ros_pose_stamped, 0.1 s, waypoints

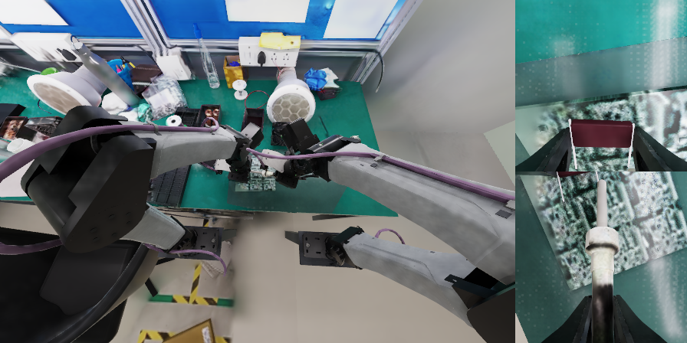R 223 -56 80, 11 33 -94, 95 -31 1, 14. L 238 79 18, -1 1 -100, 99 -13 -1, 43. Camera 52 0 563, 35 3 -94, 4 -100 -2
right_pose: {position: {x: 0.2235, y: -0.0561, z: 0.0800}, orientation: {x: -0.796, y: -0.578, z: -0.147, w: 0.103}}
right_gripper: {position: 0.0144}
left_pose: {position: {x: 0.2382, y: 0.0786, z: 0.0175}, orientation: {x: -0.753, y: -0.658, z: 0.003, w: 0.007}}
left_gripper: {position: 0.0427}

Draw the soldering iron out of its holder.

right_pose: {position: {x: 0.2218, y: -0.0566, z: 0.0749}, orientation: {x: -0.797, y: -0.578, z: -0.142, w: 0.102}}
right_gripper: {position: 0.0000}
left_pose: {position: {x: 0.2383, y: 0.0790, z: 0.0177}, orientation: {x: -0.754, y: -0.657, z: 0.006, w: 0.007}}
left_gripper: {position: 0.0000}
